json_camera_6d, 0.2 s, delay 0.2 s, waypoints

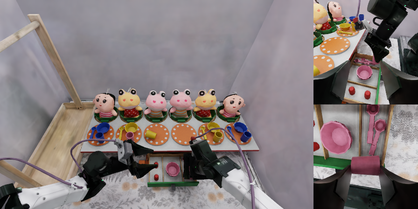R 153 316 705, -20 33 92, 98 8 18, 50. L -19 210 612, 96 -27 10, 26 67 -69, 60. Camera 810, 3 -70 -71
{"right": {"position": [0.153, 0.316, 0.705], "rotation": [0.016, -0.942, 0.336, 0.980, 0.081, 0.180], "gripper": 0.050}, "left": {"position": [-0.019, 0.210, 0.612], "rotation": [-0.117, -0.689, -0.715, 0.264, 0.673, -0.691], "gripper": 0.060}}

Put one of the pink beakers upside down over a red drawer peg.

{"right": {"position": [0.108, 0.255, 0.664], "rotation": [0.073, -0.906, 0.416, 0.828, 0.288, 0.482], "gripper": 0.007}, "left": {"position": [-0.019, 0.210, 0.611], "rotation": [-0.113, -0.687, -0.718, 0.274, 0.673, -0.687], "gripper": 0.060}}
